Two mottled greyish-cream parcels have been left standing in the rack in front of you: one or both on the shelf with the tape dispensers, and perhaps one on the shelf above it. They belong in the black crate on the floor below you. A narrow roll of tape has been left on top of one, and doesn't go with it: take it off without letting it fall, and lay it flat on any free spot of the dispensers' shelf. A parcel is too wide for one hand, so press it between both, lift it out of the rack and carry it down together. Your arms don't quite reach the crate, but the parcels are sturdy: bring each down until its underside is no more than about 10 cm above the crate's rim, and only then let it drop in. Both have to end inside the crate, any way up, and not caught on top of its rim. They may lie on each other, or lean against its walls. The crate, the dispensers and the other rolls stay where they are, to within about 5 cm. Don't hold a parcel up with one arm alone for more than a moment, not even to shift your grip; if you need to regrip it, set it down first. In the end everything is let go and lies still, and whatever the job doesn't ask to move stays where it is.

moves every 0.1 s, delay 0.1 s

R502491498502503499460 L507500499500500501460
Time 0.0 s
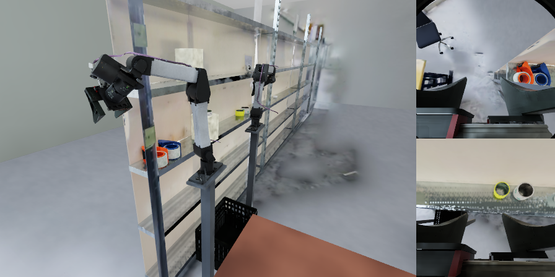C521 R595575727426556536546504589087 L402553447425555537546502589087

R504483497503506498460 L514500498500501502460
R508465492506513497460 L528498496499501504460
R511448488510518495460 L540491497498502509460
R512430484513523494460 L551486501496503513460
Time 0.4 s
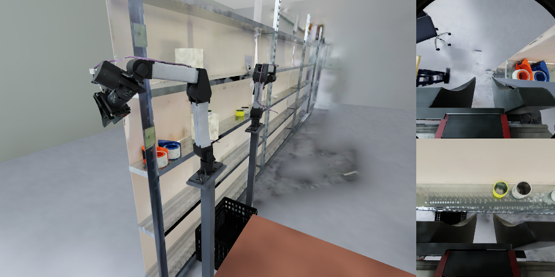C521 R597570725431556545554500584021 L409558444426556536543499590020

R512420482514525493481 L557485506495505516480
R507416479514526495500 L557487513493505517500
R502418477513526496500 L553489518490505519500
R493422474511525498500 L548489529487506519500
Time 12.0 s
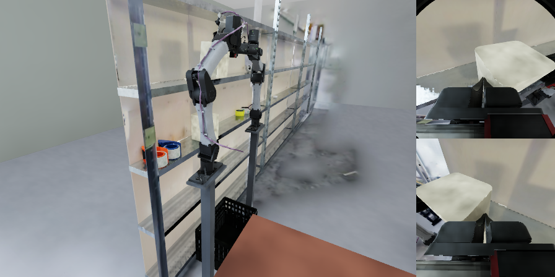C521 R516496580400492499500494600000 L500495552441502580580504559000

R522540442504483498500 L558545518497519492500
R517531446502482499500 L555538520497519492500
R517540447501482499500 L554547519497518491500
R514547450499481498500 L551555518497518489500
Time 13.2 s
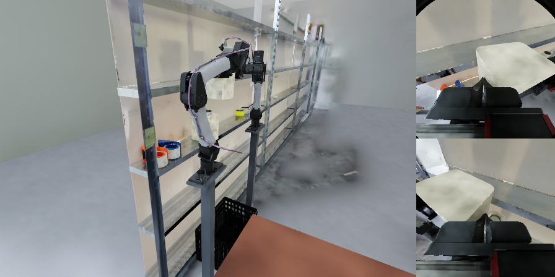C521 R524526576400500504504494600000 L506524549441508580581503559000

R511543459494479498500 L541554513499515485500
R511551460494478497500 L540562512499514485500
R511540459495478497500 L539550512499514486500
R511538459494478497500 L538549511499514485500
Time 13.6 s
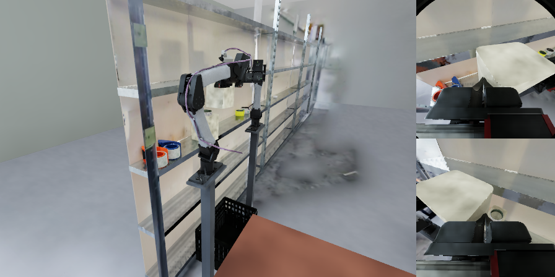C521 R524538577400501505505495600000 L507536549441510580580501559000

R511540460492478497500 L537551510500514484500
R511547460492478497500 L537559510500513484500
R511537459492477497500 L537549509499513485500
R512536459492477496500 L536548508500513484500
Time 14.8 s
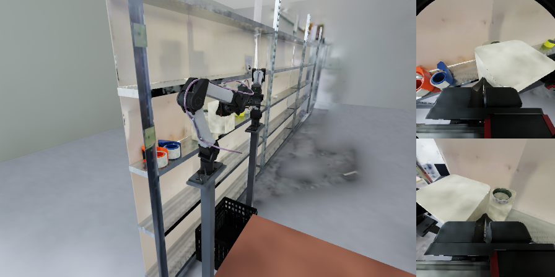C521 R525576579400504505505499600000 L510576550441515579580498560000

R515537455488478495500 L533542505502510482500
R516544454488478494500 L533549505502509482500
R516534454489478494500 L532538504502509483500
R516533453488478494500 L532537504503509482500
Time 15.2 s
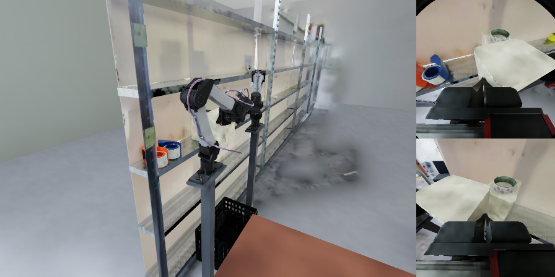C521 R525587579400505505505500600000 L511587549441516579580497560000

R516534453486478494500 L531537504504508481500
R516541452485478493500 L531544504504507481500
R516531452485478493500 L530533504503507481500
R516530451484479493500 L530532504504506481500
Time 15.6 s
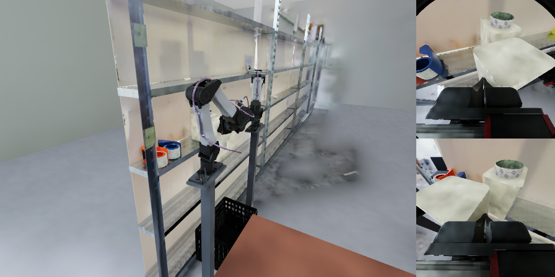C521 R526599578400507505505500600000 L512600549443518580581496559000

R516531451483480493500 L529532505506505480500
R516538450483480492500 L529539505506505481500
R516526451482480493500 L528527505506505481500
R516526450481480492500 L528527505505504482500
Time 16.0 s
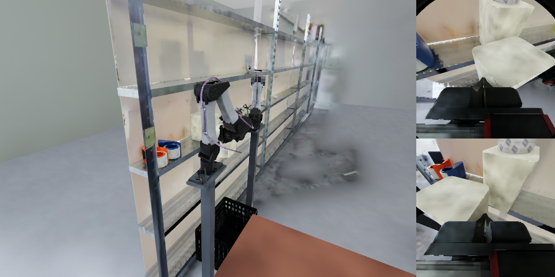C521 R527612578400509504504500600000 L513613548444522580581494559000

R515528450481481492500 L528529506506503481500
R515535449480481492500 L528536506507503481500
R515524449480481492500 L527525506507503482500
R514522448479482492500 L526524507507502482500
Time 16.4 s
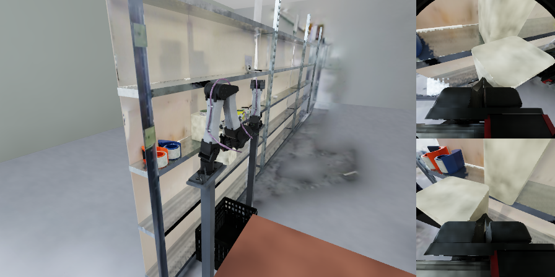C521 R527626578401512502502501600000 L515627547446526580581491558000

R513523448478483492500 L525526508508501482500
R512530447477483492500 L524533508508501482500
R511519446478484493500 L523522507508501484500
R509517444478485493500 L521521507507500485500
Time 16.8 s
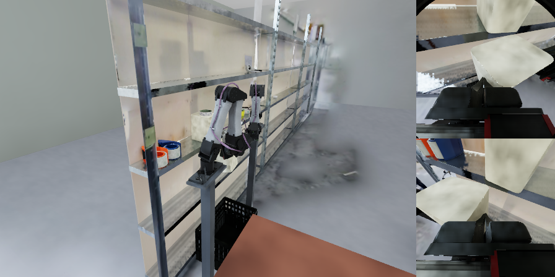C521 R528639577401516498498503600000 L516640547448531580581487558000

R506518444477487494500 L520523509508499485500
R505525444477488494500 L520530511509498485500
R504514445478489494500 L521519513509498486500
R502513447479490495500 L523518516510498486500
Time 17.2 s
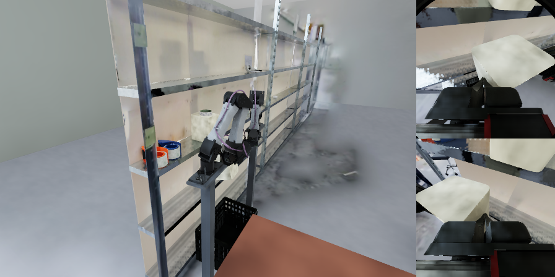C521 R529649575402520494495506600000 L516651545449534579580486558000

R499515447478491495500 L523520518511498485500
R498523447478491495500 L523528519511497484500
R499512447478491495500 L524517520511497485500
R498511447477491495500 L524517521511497484500
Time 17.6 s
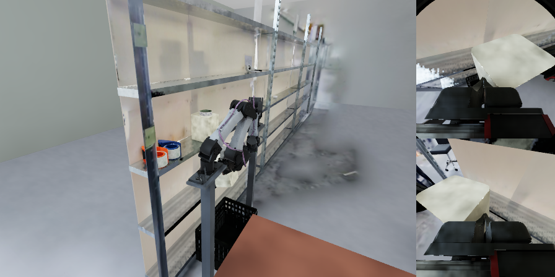C521 R528663574403524492494507600000 L516664544450538578580486558000

R497513446476492496500 L523520522512497484500
R496520443476491495500 L522528523512497484500
R498509443476491496500 L523517523512497485500
R498507443476491496500 L523516524512497485500
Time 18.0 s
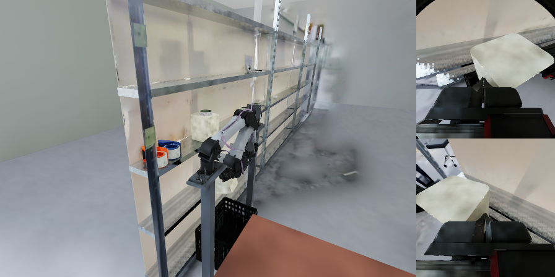C521 R527675574404527492494509599000 L516676543452541577579483559000

R497509443475492496500 L522519525512496484500
R496516443474492496500 L521527526512496484500
R497505442474492496500 L522516525512497485500
R496505441475492496500 L522516525512497485500
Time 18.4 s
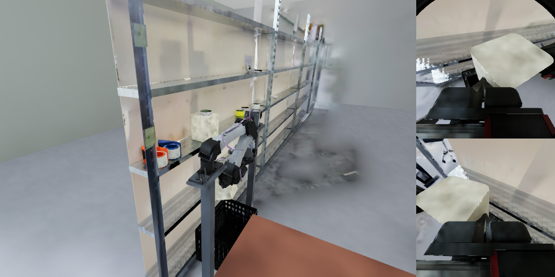C521 R526687575405530491494511599000 L515688544453544576578479560000

R494507441474492497500 L520519526511497486500
R494515441474492496500 L520527527511497485500
R495504441475492497500 L522515527511498486500
R495503441475493497500 L521514526511498486500
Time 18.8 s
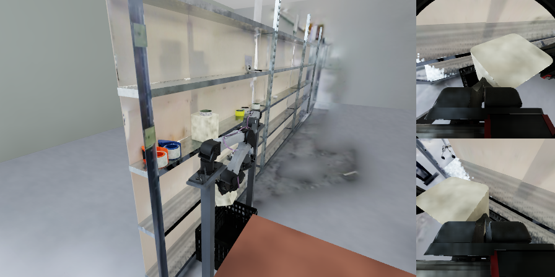C521 R525699575406534489494514599000 L515700544455547576576476560000

R494506442475493497500 L519517526511498487500
R493513443475493497500 L518525526511498486500
R494503443476493498500 L520514526510498487500
R493503444477493498500 L519513526510498487500
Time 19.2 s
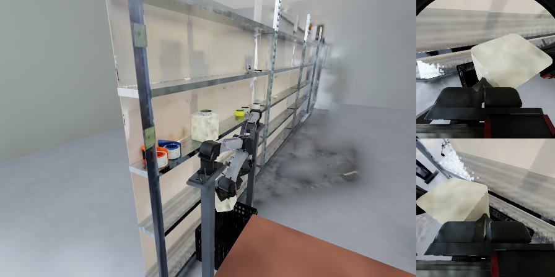C521 R524710575408536487494519598000 L514712544457550575575473561000

R492503446477494498500 L518513527511498487500
R491504447478494498500 L518515527511498487500
R493494446479494498500 L519504528510498489500
R493491447480494499500 L520499528510499490500
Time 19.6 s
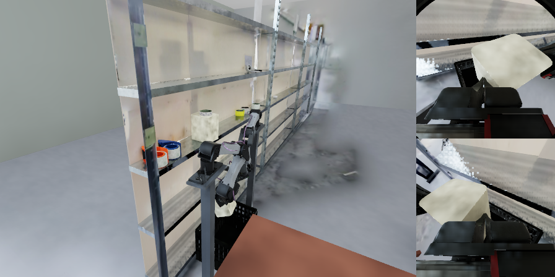C521 R523718575408537485494523597000 L513720543459552575573470561000

R492490447481494499500 L519498529511498490500
R492491448481494499500 L519499529511498490500
R492488448481494500500 L520496530511498490500
R492486448481494500500 L520493531511498490500
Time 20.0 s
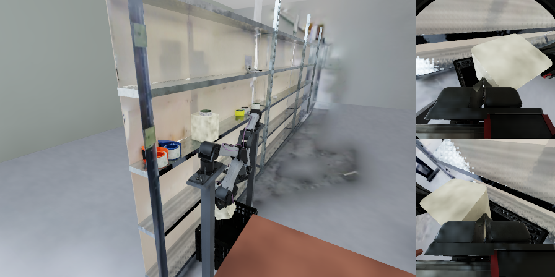C521 R522724575409539484494526596000 L512726543460553575573469561000

R492484448482495500500 L520491531511498491500
R492483448482495500500 L520491531511498491500
R492483447482495500500 L520491531511498491500
R491483448482495501500 L521491531511498490500
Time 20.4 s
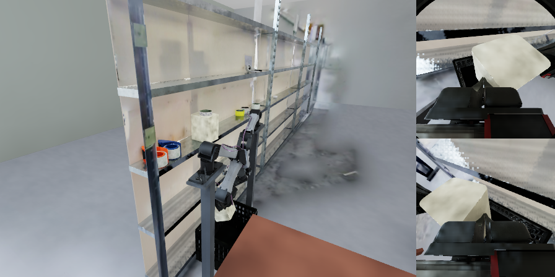C521 R522727575410540483494527596000 L511728543461554575573469561000

R491479448483495501500 L521488531512498491500
R492476447483495501500 L522485532512498491500
R491474446483495501500 L522483532512498491500
R490474445483496502500 L522482533511498491500
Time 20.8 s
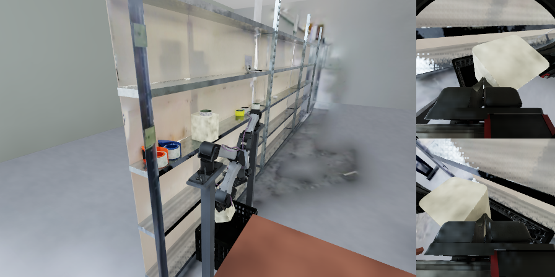C521 R522729575410541483494527596000 L511730543462554575573468561000

R491473445483496502500 L522482533511498491500
R491472445482496502500 L523482532512498491500
R491471446482496502500 L523481532512498491500
R491471446482496502500 L523481532512498492500
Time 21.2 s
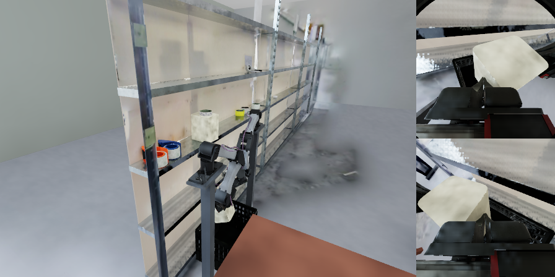C521 R522730575410541483494527596000 L511730544462555574573468561000

R491471446482495502500 L523481532512498492500
R491471446482495502500 L523481532512498491500
R491471446483495502500 L523481532512498491500
R491470446483496502500 L523481532512497491500
R491479456486496502500 L518484524509498493500
R491487467490497501500 L512487515507499495500
R492494478493498501500 L506490507505499497500
R493498486496499501500 L502492500503499498500
R494501491498499501500 L497495494501499500500
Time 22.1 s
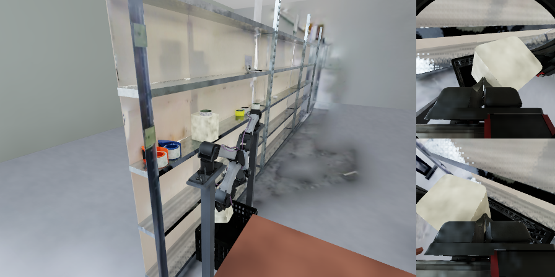C521 R522732575411542483494528596000 L511730544463555575573467560000

R495502494500499501500 L495496492500499501500
R497499498 L494495489
R500497501 L493495487
R502499508 L490497482
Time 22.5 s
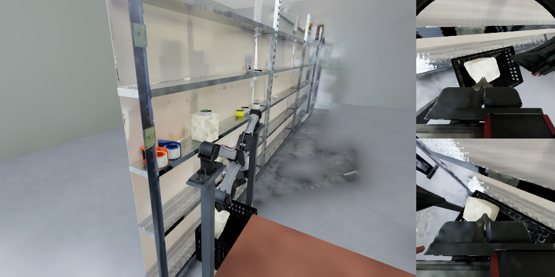C521 R521733574411542480493530595000 L511729543463555575572465560000

R503501512 L489498482
R503501513503501501500 L488499482499499503500
R503501512503501501500 L488499483499499503500
R503501512503501501500 L488499483499499503500
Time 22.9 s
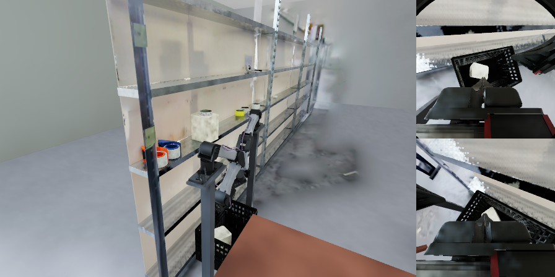C521 R522733575411542480493531595000 L511729542464555576572464560000

R502501510503501501500 L489499484499499503500
R501500508503501501500 L490499486499499503500
R500500506503501501500 L491498487499498503500
R500500504503501501500 L491498487499498504500
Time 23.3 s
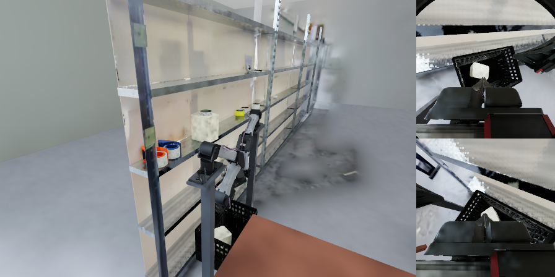C521 R522733576411542480493531595000 L511729541464555576572464560000

R499500503503501501500 L491498488499498504500
R499500503503501501500 L491498491499498503500
R499500503503501501500 L493498495
R499500503503501501500 L496499497
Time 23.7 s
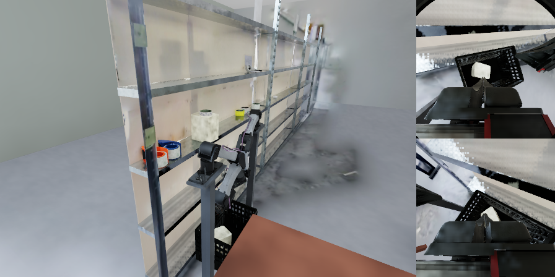C521 R522733576411542480493531595000 L509729538463555575572466561000

R499500503503501501500 L498500499
R499499502
R499498502
R499498501
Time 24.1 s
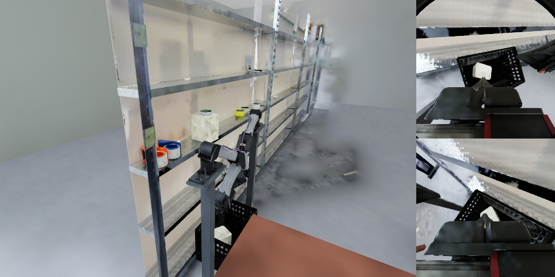C521 R522733577411542481493529595000 L508729538462554575572467561000

R499498501
hold
hold
R500499498
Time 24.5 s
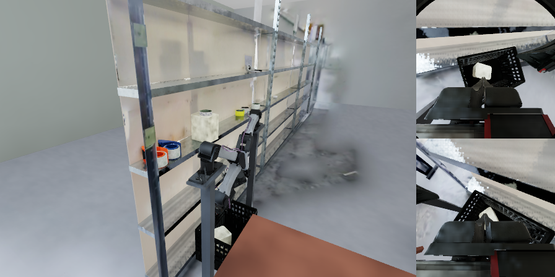C521 R522733577411542482494528596000 L508729538462554575572467561000

R500499498
hold
R499499498
R499499498
R499499498
R500499498
R500499498
R499499498
hold
hold
R500499498
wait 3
R500492498 L501492503501500501540
R500485498501501499500 L501484506501500503540
R500471498502502498500 L503468514502499505540
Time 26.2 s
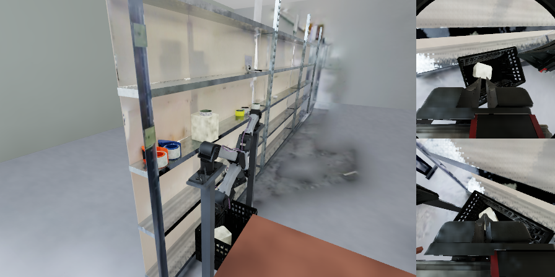C521 R522732577411542482494527596000 L507728537461555574572468562026

R501461498502504498500 L509452527504498506540
R502450499501505498500 L512437537507498508540
R504444501501506497500 L510429539507497510523
R506442503500506497500 L504426534506497512506
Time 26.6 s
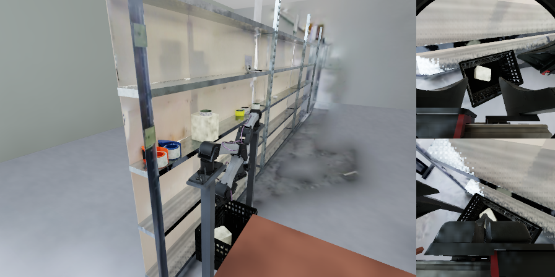C521 R522716577412546488498522598000 L510712543457551574574473562085

R506440504499506498500 L501425532506497512500
R507441506499505498500 L500424531507497512500
R508442508500505498500 L498424529506496512500
R508442509499505499500 L495423528507496512500
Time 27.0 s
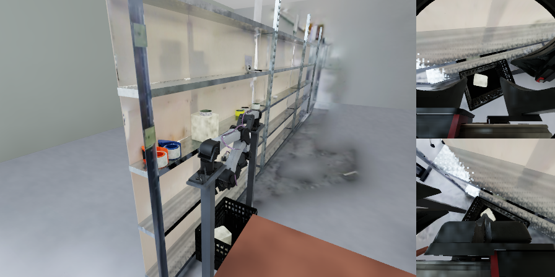C521 R523697577413549492502519598000 L512692550452545576577479561086

R508441509498504500500 L495421528508496512500
R508442511498504500500 L493422525507496512500
R508443513499504499500 L492421523506495512500
R508443514499503500500 L492420522506495512500
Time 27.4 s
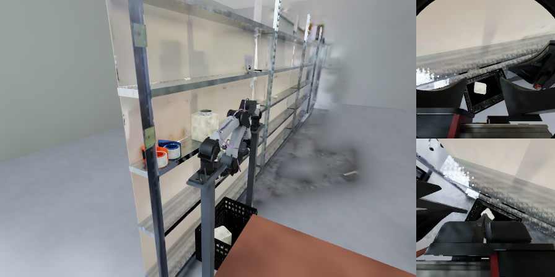C521 R525674581414551496506518598000 L512666558447535577578485561086

R508442514497503500500 L492419521507495511500
R509443516498503500500 L491420519507496511500
R509444517498503500500 L489421516506495511500
R508445518497502501500 L489421514505495511500
